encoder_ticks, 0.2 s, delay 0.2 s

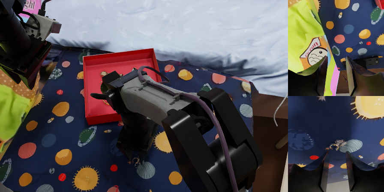R joints 42 109 74 -62 3 57, 205 -21 28, -6 -13 -99, -25 -96 14, 31. L joints 2 99 102 -86 -1 22, 298 258 202, 12 2 -99, -33 -94 -6, 35. Camera -47 -71 708, 55 7 -83, 12 -99 0
2522,3294,2888,1346,2086,2692,31,2072,3172,3206,1068,2041,2299,35

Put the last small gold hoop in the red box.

2523,3310,2873,1388,2090,2693,32,2072,3172,3206,1068,2041,2299,35
